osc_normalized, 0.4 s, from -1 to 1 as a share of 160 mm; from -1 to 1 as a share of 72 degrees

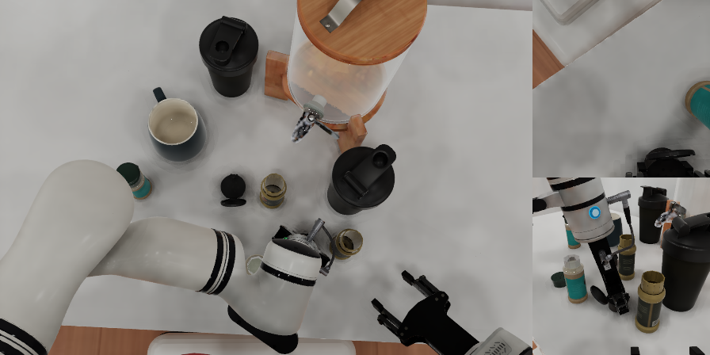R 171 -211 71, 62 52 -58, 65 -76 1, 56. L 250 -80 18, 21 -15 -96, 58 81 0, 40. Camera 154 3 865, 24 -3 -97, -1 -100 3

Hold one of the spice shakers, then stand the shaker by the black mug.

[0.197, 0.165, -0.102, 0.000, 0.000, 0.000, -0.91, -0.003, 0.004, 0.012, 0.000, 0.000, 0.000, 1.00]
